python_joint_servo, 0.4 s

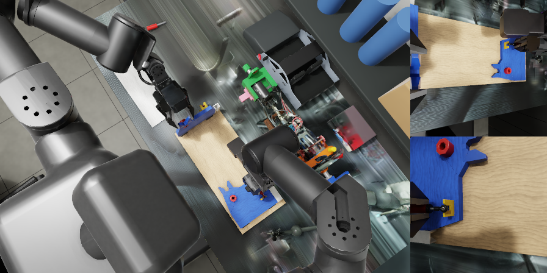R joints -95 -8 126 -100 -95 71 -10, 310 -115 68, 0 -31 -95, 100 1 -1, 11. L joints -78 95 -111 -144 29 23 -35, 221 191 169, 1 -59 -81, -100 -2 0, 44. Camera 157 -29 1026, 10 16 -98, 84 -55 0
right.servo_j([-1.660, -0.135, 2.205, -1.747, -1.663, 1.244, -0.175])
right.gripper.move(0.011)
left.servo_j([-1.362, 1.664, -1.933, -2.505, 0.507, 0.405, -0.615])
left.gripper.move(0.044)

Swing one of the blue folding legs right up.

right.servo_j([-1.660, -0.135, 2.205, -1.745, -1.663, 1.244, -0.176])
right.gripper.move(0.000)
left.servo_j([-1.356, 1.695, -1.936, -2.479, 0.488, 0.349, -0.643])
left.gripper.move(0.070)
